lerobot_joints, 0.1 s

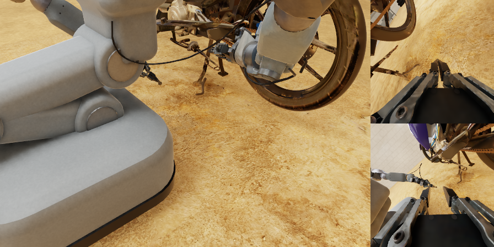R joints -55 5 -24 115 75 5 -42, 272 -116 385, 17 93 -31, 80 -32 -51, 34. L joints 106 -41 -24 -99 20 -26 15, 244 209 155, 50 -65 -57, -84 -21 -51, 5. Camera -392 -784 767, 51 63 -59, 78 -63 0
{"right_j1.pos": -55.4, "right_j2.pos": 4.6, "right_j3.pos": -24.0, "right_j4.pos": 114.7, "right_j5.pos": 74.5, "right_j6.pos": 5.1, "right_j7.pos": -42.4, "right_grip.pos": 33, "left_j1.pos": 106.2, "left_j2.pos": -41.2, "left_j3.pos": -24.0, "left_j4.pos": -99.3, "left_j5.pos": 20.4, "left_j6.pos": -26.1, "left_j7.pos": 14.7, "left_grip.pos": 5}

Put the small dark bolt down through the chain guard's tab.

{"right_j1.pos": -54.4, "right_j2.pos": 9.4, "right_j3.pos": -23.9, "right_j4.pos": 111.1, "right_j5.pos": 77.7, "right_j6.pos": -1.6, "right_j7.pos": -45.5, "right_grip.pos": 33, "left_j1.pos": 108.5, "left_j2.pos": -41.6, "left_j3.pos": -25.1, "left_j4.pos": -103.4, "left_j5.pos": 28.9, "left_j6.pos": -26.1, "left_j7.pos": 9.5, "left_grip.pos": 0}
